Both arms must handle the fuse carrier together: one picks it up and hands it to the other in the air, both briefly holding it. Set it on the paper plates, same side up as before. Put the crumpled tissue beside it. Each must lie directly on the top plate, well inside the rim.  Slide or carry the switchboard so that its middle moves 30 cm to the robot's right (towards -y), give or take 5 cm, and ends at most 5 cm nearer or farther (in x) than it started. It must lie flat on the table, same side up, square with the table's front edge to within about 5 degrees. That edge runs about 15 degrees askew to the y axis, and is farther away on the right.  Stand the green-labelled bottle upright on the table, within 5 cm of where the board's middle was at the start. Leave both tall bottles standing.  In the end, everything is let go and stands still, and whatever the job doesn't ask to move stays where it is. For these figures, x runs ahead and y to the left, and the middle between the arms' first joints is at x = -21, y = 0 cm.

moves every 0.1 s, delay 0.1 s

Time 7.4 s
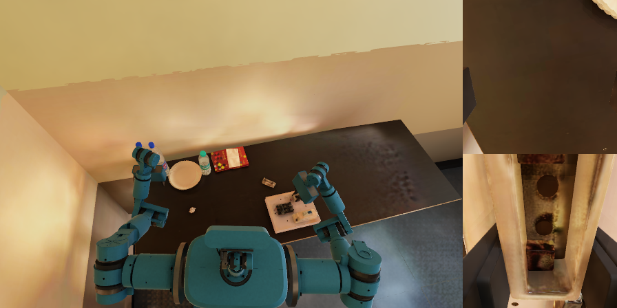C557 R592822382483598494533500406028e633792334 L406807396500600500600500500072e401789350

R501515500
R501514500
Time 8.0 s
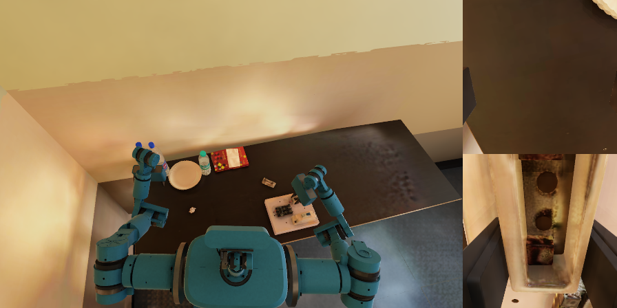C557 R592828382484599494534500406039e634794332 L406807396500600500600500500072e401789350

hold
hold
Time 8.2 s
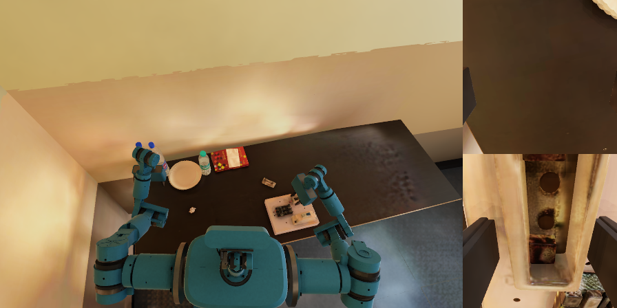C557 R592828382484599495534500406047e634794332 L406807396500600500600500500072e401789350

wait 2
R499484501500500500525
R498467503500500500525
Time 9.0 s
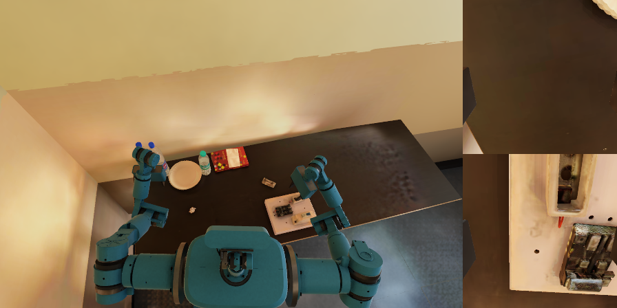C557 R588812387484599494533500406072e628786342 L406807396500600500600500500072e401789350

R489482511
R496495503
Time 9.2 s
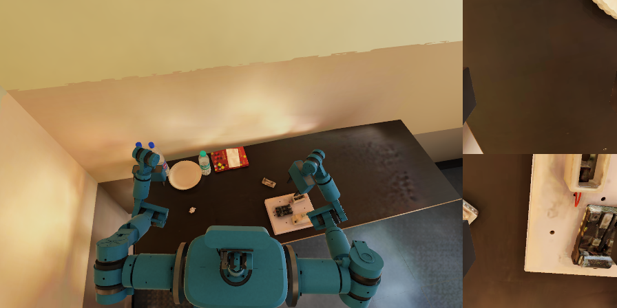C557 R585807390484599494533500406072e626782347 L406807396500600500600500500072e401789350

hold
hold
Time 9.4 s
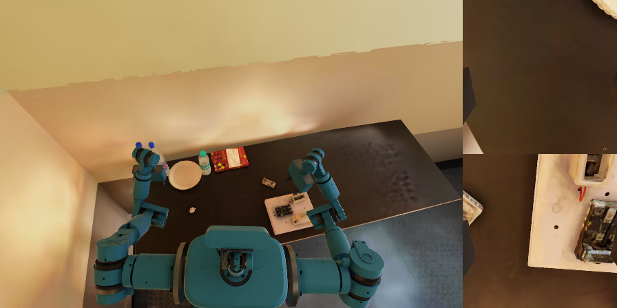C557 R584806391484599494534500406072e625781348 L406807396500600500600500500072e401789350

L507498508502504499500e501497503
L526491528506515496500e505490510
L551481549512528493500e509480519
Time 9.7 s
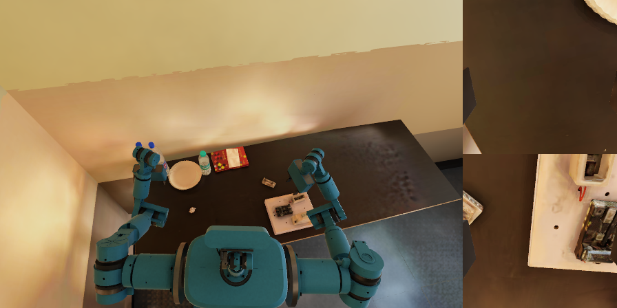C557 R584806391484599494534500406072e625781348 L409806399502600503600498493072e401788351

L570471559516536491500e512473524
L583463559518539490500e514468527
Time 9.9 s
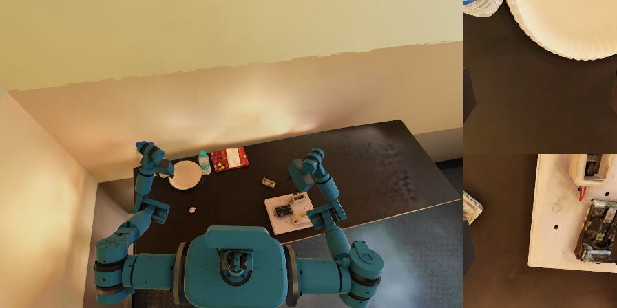C557 R584806391484599494534500406072e625781348 L422801410510599511595494469072e403783355

L587458551519538491500e515466526
L583457540518534492500e514466523
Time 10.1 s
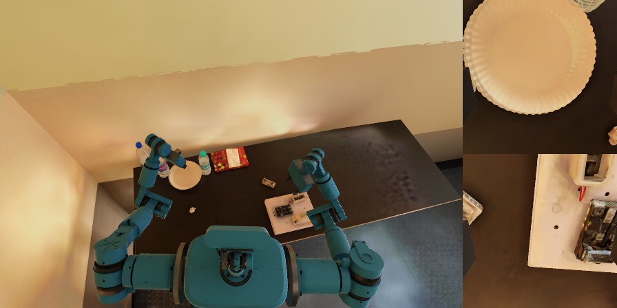C557 R584806391484599494534500406072e625781348 L441793423523595520580493441072e407776361

L566464527514526494500e511472517
L540477515509516497500e508482511
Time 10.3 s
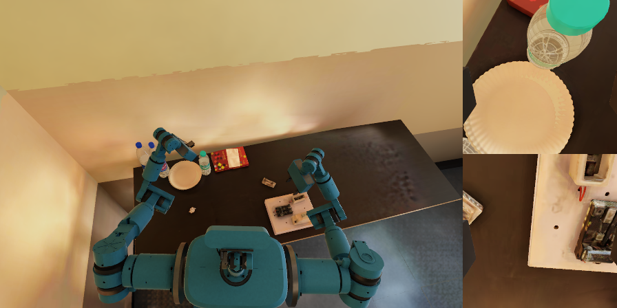C557 R584806391484599494534500406072e625781348 L458784430534590525563497423072e409770365

L513490505503505499500e503493504
L502498500
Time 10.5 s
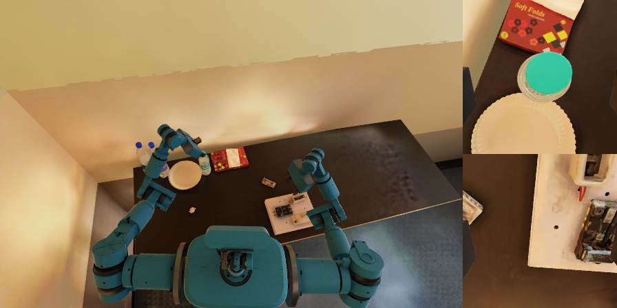C557 R584806391484599494534500406072e625781348 L465780433538588526556501417072e411767367

hold
hold
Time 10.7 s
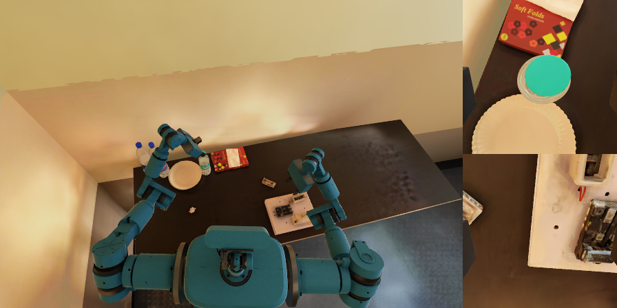C557 R584806391484599494534500406072e625781348 L465780433539588526556501417072e411766367

hold
L502505501500500500486
L505511501500500500486
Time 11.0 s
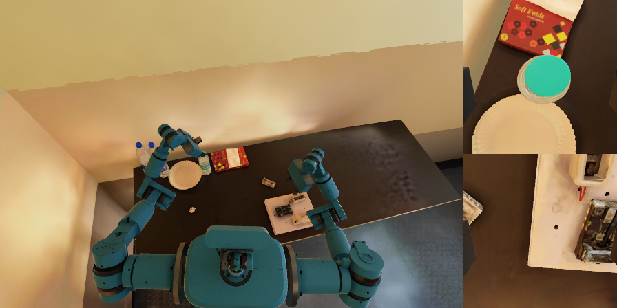C557 R584806391484599494534500406072e625781348 L466780433539588526556500417068e411766367

L505513501500500500493
L506513501
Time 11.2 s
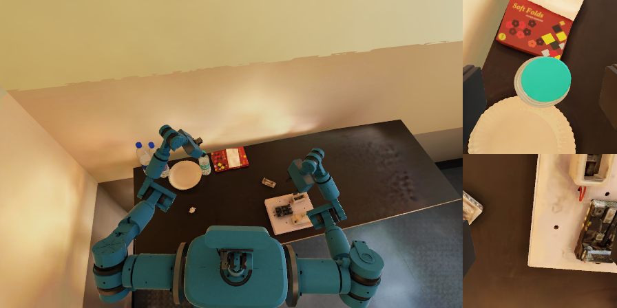C557 R584806391484599494534500406072e625781348 L467783433539588526556500417060e411768366

L503508500
L502509500
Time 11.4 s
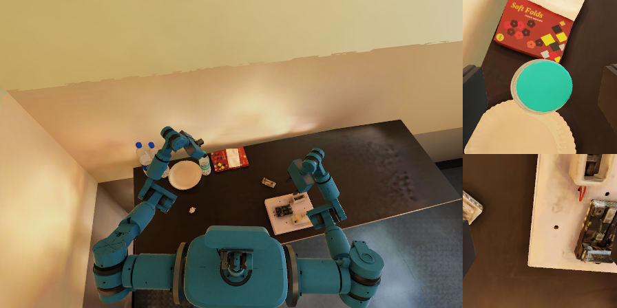C557 R584806391484599494534500406072e625781348 L468785433539588526556500417059e412769365

L502513501
L502514500
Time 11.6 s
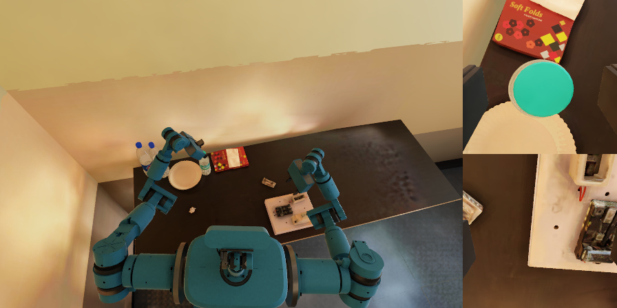C557 R584806391484599494534500406072e625781348 L468787433539588526556500417059e412770365

L502514500e494505497
L501509500e494502499
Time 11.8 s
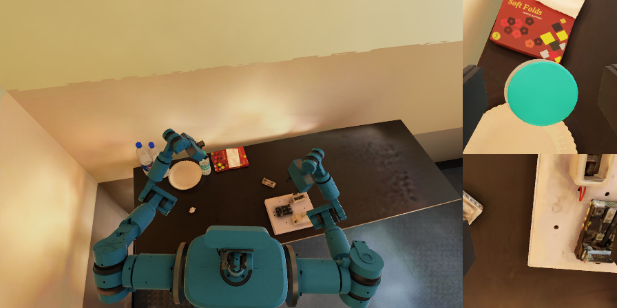C557 R584806391484599494534500406072e625781348 L469790433539588526556500417059e412772364

L499504500500500501460
L500500500500501501460
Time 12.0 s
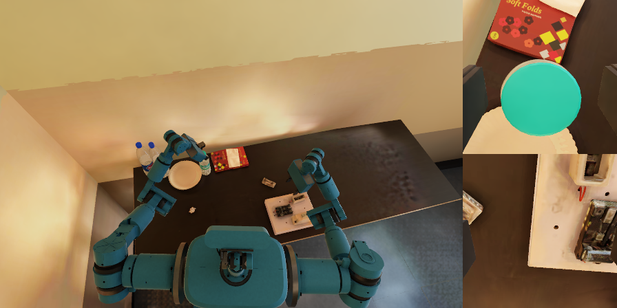C557 R584806391484599494534500406072e625781348 L469792433539588526555501417053e411772364

L500500500500501500460
L500500500500500500467
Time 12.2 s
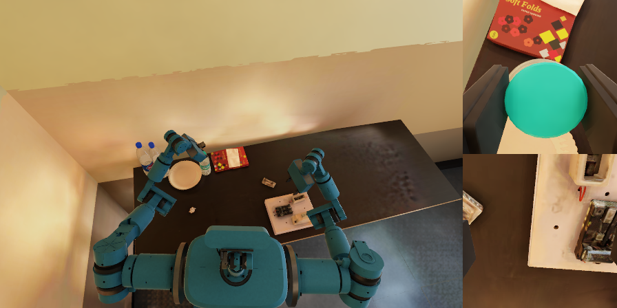C557 R584806391484599494534500406072e625781348 L469792433538589526555501417034e411772364

L500500500500500500467
L500500500500500500467
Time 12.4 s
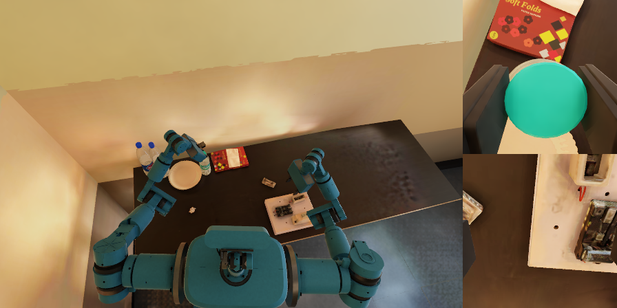C557 R584806391484599494534500406072e625781348 L469792433538589526555501417034e411772364

L501484500
L503468500
L511464496
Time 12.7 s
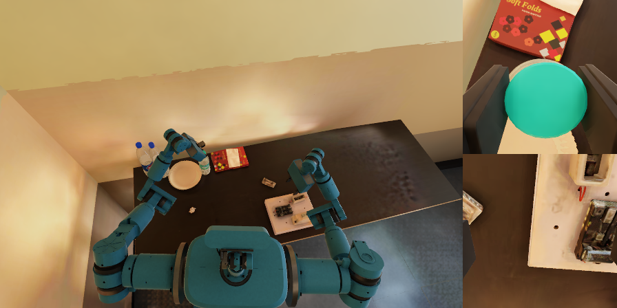C557 R584806391484599494534500406072e625781348 L469788433538589526555501417034e411769365

L517467491
L521471487
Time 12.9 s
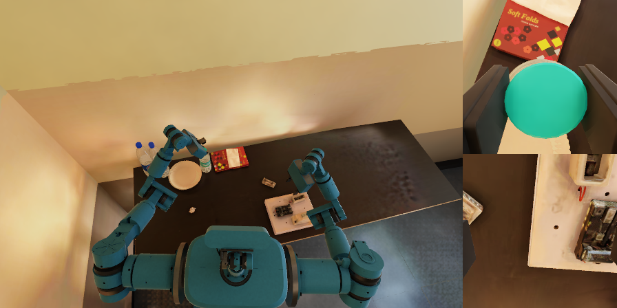C557 R584806391484599494534500406072e625781348 L471781432538589526556501417034e414765367

L523473484
L514485491e503491504
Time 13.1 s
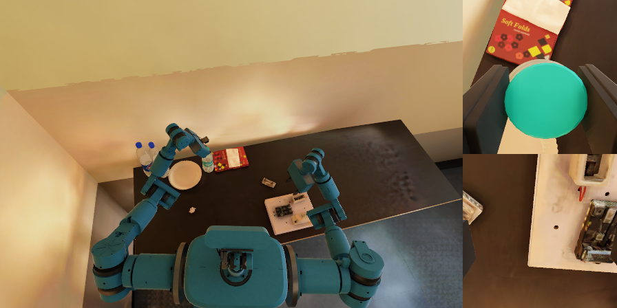C557 R584806391484599494534500406072e625781348 L476775429538589526556500417034e417762369

L504496499e494496502
hold
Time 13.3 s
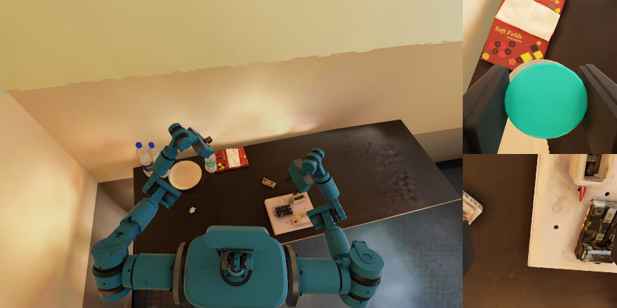C557 R584806391484599494534500406072e625781348 L479772427538589526555501416034e418761369

hold
hold
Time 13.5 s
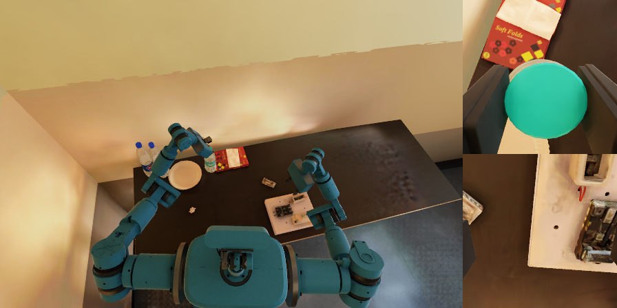C557 R584806391484599494534500406072e625781348 L479772427538589526555501416034e418761369

L514506485500507500490e504505498
L548518447500525501490e517516492
L576529403499544502490e530525486
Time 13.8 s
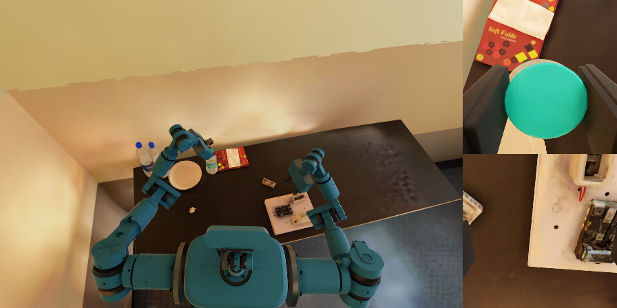C557 R584806391484599494534500406072e625781348 L484774421540589522546501411034e419762369

L580529376499553501490e537528481
L561521379499550498490e534525481
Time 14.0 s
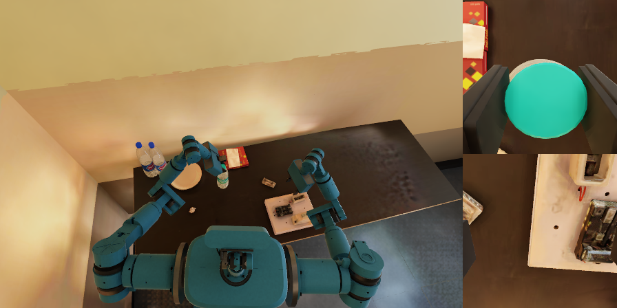C557 R584806391484599494534500406072e625781348 L500780397544589506511501401034e426768365

L533511418499532498490e522516486
L512504467500512499490e509507494
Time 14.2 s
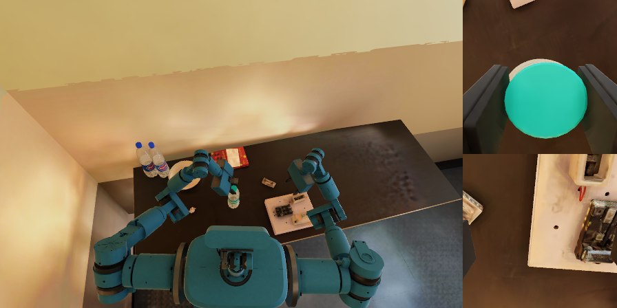C557 R584806391484599494534500406072e625781348 L511784374545589490478500402034e432772362

L503501494
hold
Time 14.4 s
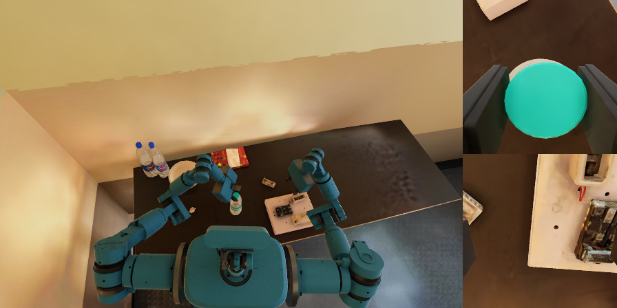C557 R584806391484599494534500406072e625781348 L513785369544589487472500404034e434774360

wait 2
L499505500
L499512500
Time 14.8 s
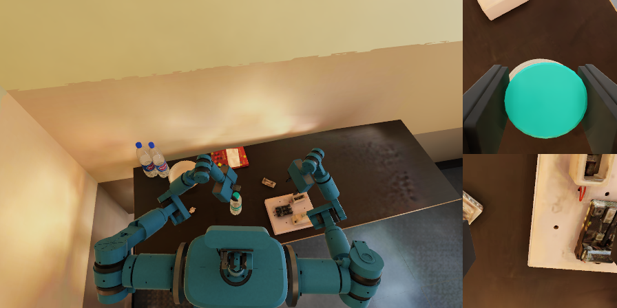C557 R584806391484599494534500406072e625781348 L513785369544589487472500404034e433774360

L499515500e482500504
L500514500499501500490e480498506
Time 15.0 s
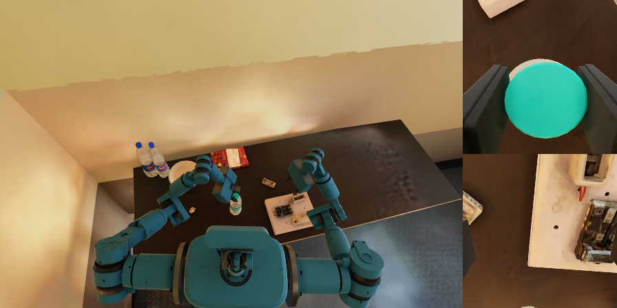C557 R584806391484599494534500406072e625781348 L513788369545588487472500404034e432775360

L498510501
L499504500500500500521
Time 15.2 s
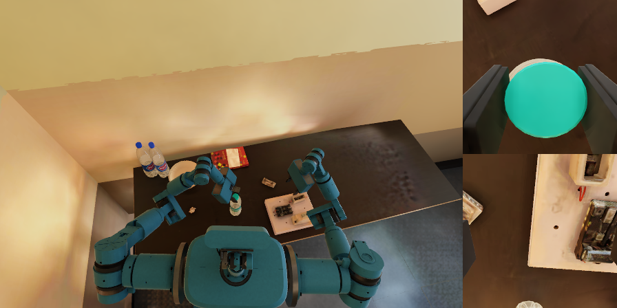C557 R584806391484599494534500406072e625781348 L512790369545589487472500404034e428775361

L500501500500500500521
L500500500500500500516
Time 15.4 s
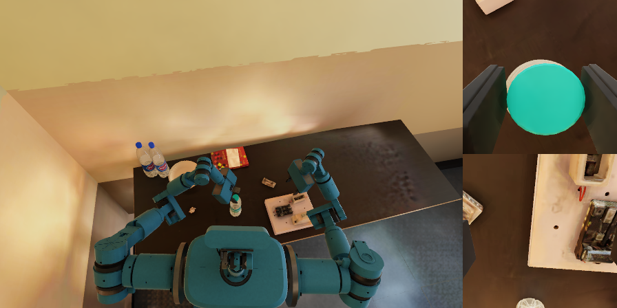C557 R584806391484599494534500406072e625781348 L512791369545588487472500404045e428775361

hold
hold
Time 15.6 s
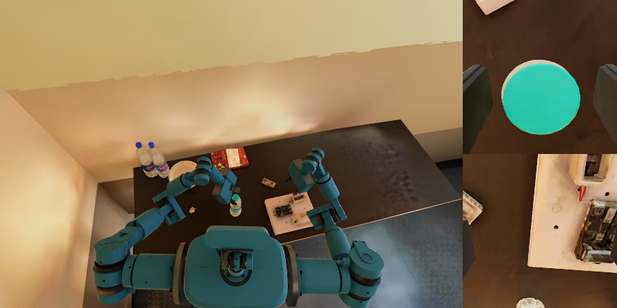C557 R584806391484599494534500406072e625781348 L512791369545588487472500404054e428775361

hold
hold
L491482507500500500519
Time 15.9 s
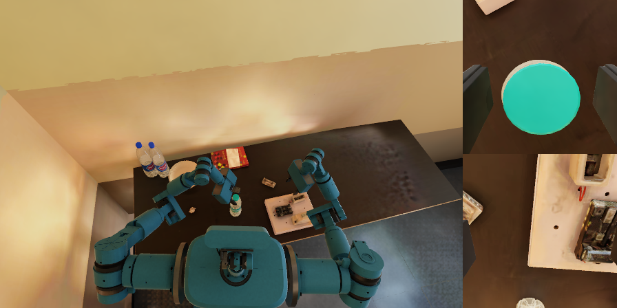C557 R584806391484599494534500406072e625781348 L512791369545588487472500404054e427775361

L482464514500500500519
L484460525501500500508e483459524
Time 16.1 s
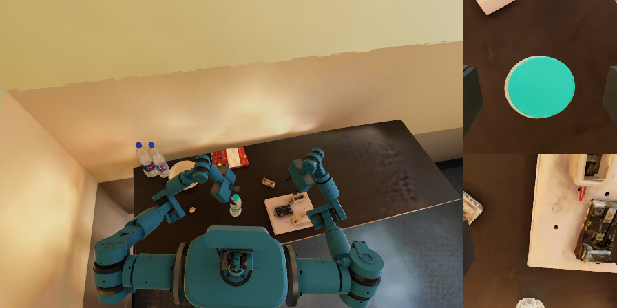C557 R584806391484599494534500406072e625781348 L510786370545588486471500404068e426771363

L487464533e481455524
L491479522
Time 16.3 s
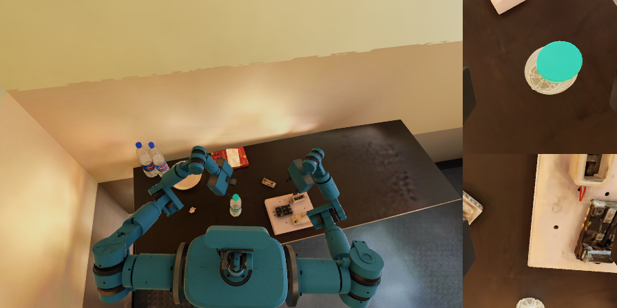C557 R584806391484599494534500406072e625781348 L507778376544589486471500404072e424764368

L498494506
hold
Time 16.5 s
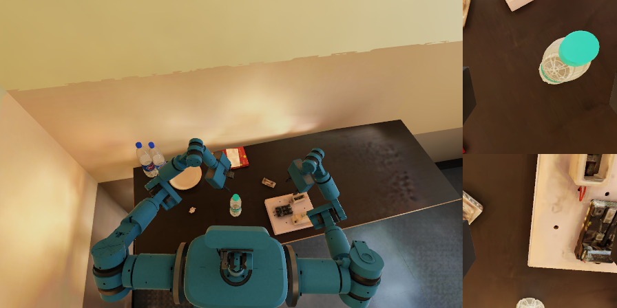C557 R584806391484599494534500406072e625781348 L505774380544589487472501404072e422759370

hold
R497502503501503501500e499503498
R490509510501513503500e493509494
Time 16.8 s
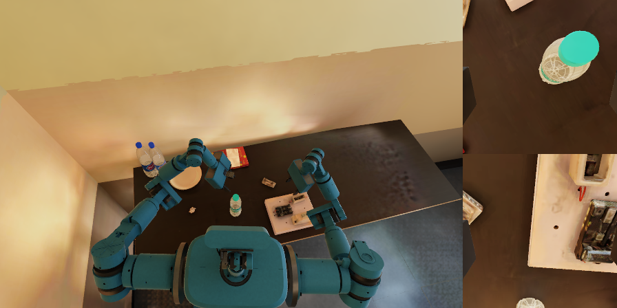C557 R584806391484598495533500406072e624782347 L505774380544589487472500404072e422759370

R483517517501523506500e487516489
R478524522501530508500e482521485
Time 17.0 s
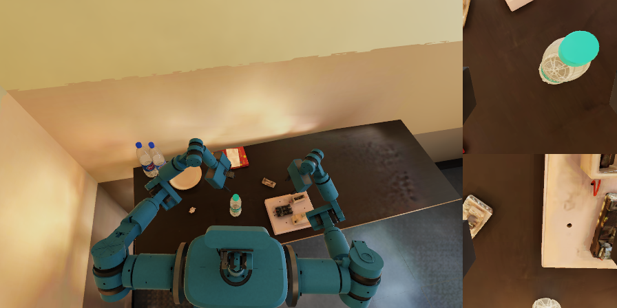C557 R582809394480598498520502402072e623784346 L505774380544589487472500404072e422759370

R479528524500535508500e478524481
R482529523500535508500e477523480
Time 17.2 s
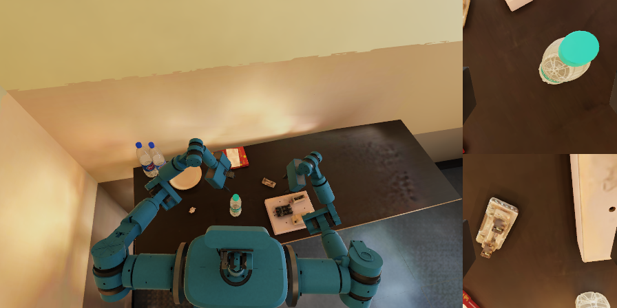C557 R577814399475597505494504400072e619788343 L505774380544589487472500404072e422759370

R486528520499532507500e479521480
R491524514499525505500e483516484
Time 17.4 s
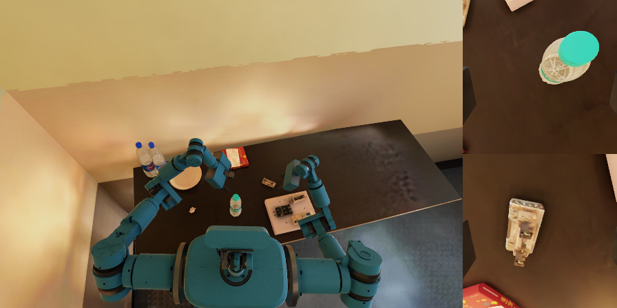C557 R574820405471595512468503405072e614793339 L505774380544589487472500404072e422759370

R495515508499515503500e489510489
R498506502499505501500e496503496
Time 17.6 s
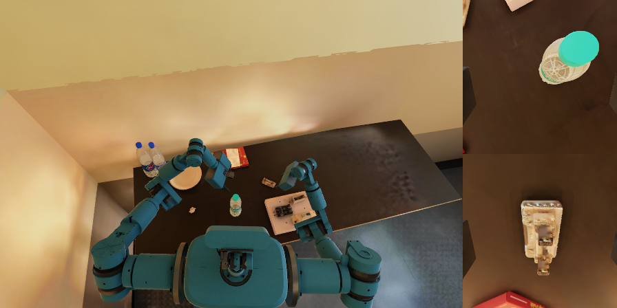C557 R573825407471594517453501412072e611796336 L505774380544589487472500404072e422759370

hold
hold
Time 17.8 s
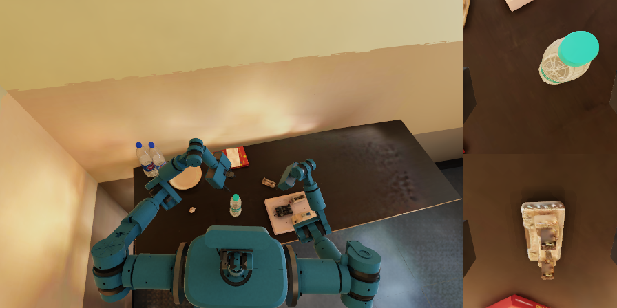C557 R572826408471594517450500413072e610796335 L505774380544589487472500404072e422759370

hold
hold
R497504502500499501486
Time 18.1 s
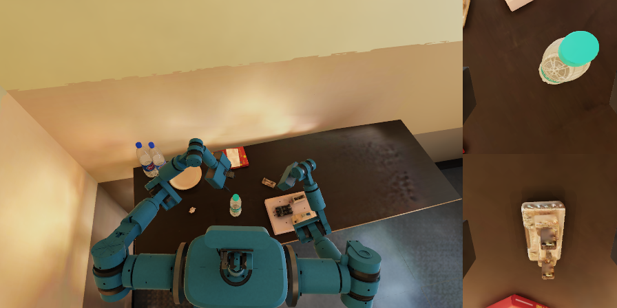C557 R572826408471594517450500413072e610796335 L505774380544589487472500404072e422759370

R493509503500499501486
R492511503500499500494
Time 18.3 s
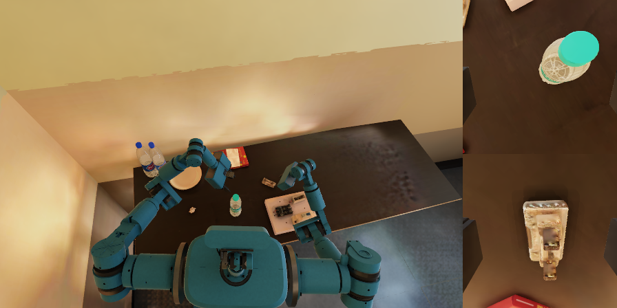C557 R572827409470594517450500413062e610797335 L505774380544589487472500404072e422759370

R492510503
R492510503500498500500
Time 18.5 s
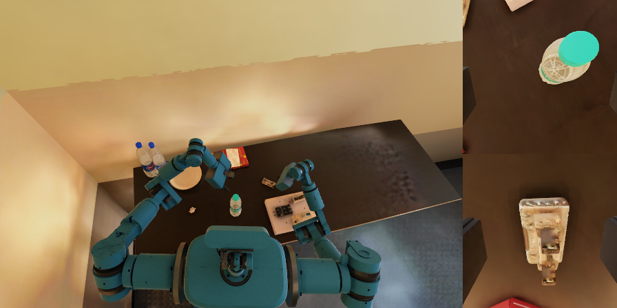C557 R570829409470594517451500413060e609797335 L505774380544589487472500404072e422759370

R493508503
R495509502
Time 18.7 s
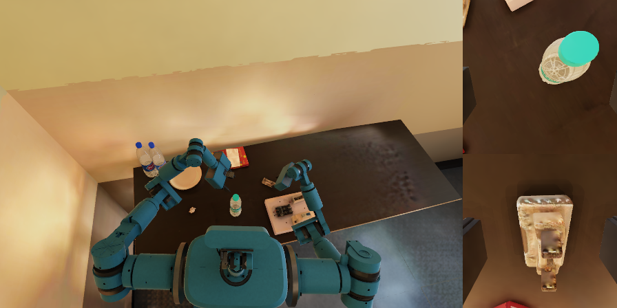C557 R568831410469594517452500412059e608797335 L505774380544589487472500404072e422759370

R495511502
R495513502e504501498
